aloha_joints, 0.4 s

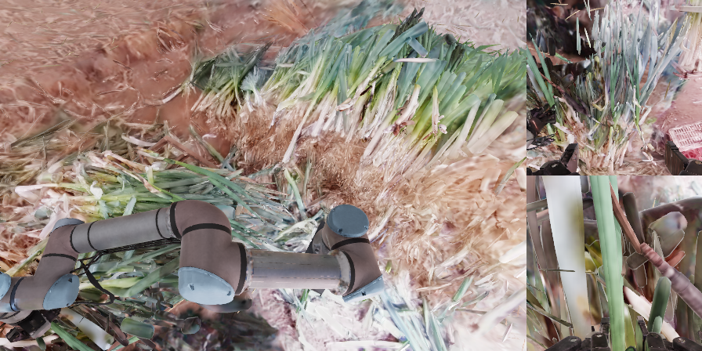R joints 126 -23 34 -111 -86 41, 657 210 430, 10 14 -98, 7 99 15, 29. L joints 71 -127 111 -104 -81 -15, 376 503 854, 52 -2 -85, 3 100 0, 88. Camera 24 8 1361, 30 -52 -80, -87 -50 0
[1.240, -2.221, 1.944, -1.809, -1.415, -0.257, 1.00, 2.201, -0.400, 0.596, -1.933, -1.506, 0.722, 0.34]

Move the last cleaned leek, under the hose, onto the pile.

[1.240, -2.221, 1.944, -1.809, -1.415, -0.257, 1.00, 2.198, -0.399, 0.595, -1.934, -1.505, 0.721, 0.33]
